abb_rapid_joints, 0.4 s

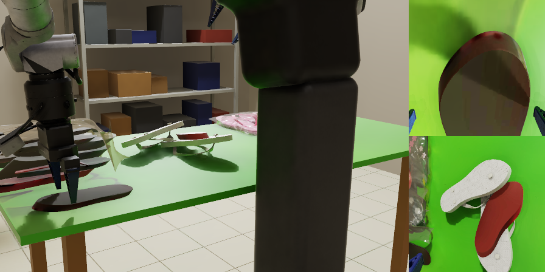R joints -40 -42 -6 -118 -73 108 -41, 393 -169 344, 34 45 -83, 0 -88 -48, 103. L joints -4 76 -36 -102 67 55 -20, 207 400 28, -2 -1 -100, 100 -7 -2, 102. Camera -648 695 347, 77 -59 -23, -61 -79 0
T_ROB_R: MoveAbsJ [-40.1,-41.9,-6.2,-118.4,-72.8,108.1,-41.4], vmax, fine, tool0;
T_ROB_R: g_MoveTo 103.4;
T_ROB_L: MoveAbsJ [-4.1,76.0,-35.6,-101.8,67.1,54.9,-19.7], vmax, fine, tool0;
T_ROB_L: g_MoveTo 102.2;

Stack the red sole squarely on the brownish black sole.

T_ROB_L: MoveAbsJ [1.2,93.2,-27.4,-115.9,78.3,54.6,-23.7], vmax, fine, tool0;
T_ROB_L: g_MoveTo 103.4;
